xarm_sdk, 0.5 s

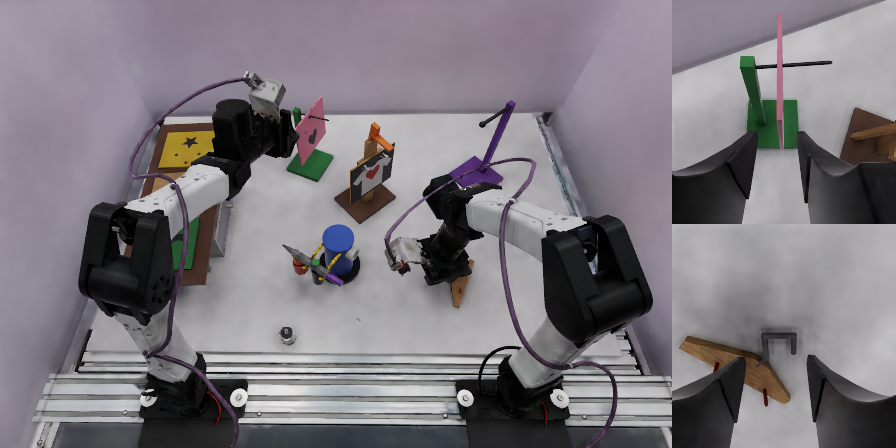R 260 -205 31, -8 19 -98, 94 33 -1, 51. L 518 134 200, 86 -44 -27, -44 -90 5, 34. Camera -133 7 827, 54 2 -84, 1 -100 -3
right.set_servo_cartesian([260.1, -205.0, 30.7, -179.3, -11.8, 109.4])
right.set_gripper_position(500)
left.set_servo_cartesian([518.4, 134.3, 200.5, 169.3, -74.2, -15.9])
left.set_gripper_position(336)

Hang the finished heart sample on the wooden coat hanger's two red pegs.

right.set_servo_cartesian([259.7, -198.6, 16.3, -180.5, -11.8, 109.7])
right.set_gripper_position(503)
left.set_servo_cartesian([518.5, 134.3, 200.7, 169.3, -74.3, -16.1])
left.set_gripper_position(337)
